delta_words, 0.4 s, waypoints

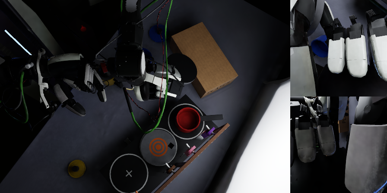R -139 603 155, 43 77 -48, -82 12 -55, 45, tips 44 106 70, 47 36 76, 22 74 7, 36 73 -8, 46 74 -26. L 93 676 260, 64 33 69, -31 94 -16, 8, tips 47 -86 63, 46 -50 66, 24 -71 8, 36 -69 -6, 50 -67 -21. Camera 833, 0 96 28, 100 0 0

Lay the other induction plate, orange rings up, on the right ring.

R right 29 up 14 away 80 tipaway 12 ccw 2 tipright 2 close 3t500500500i500500500 L left 56 up 43 near 47 tipnear 8 ccw 7 tipleft 18 close 8t500500500
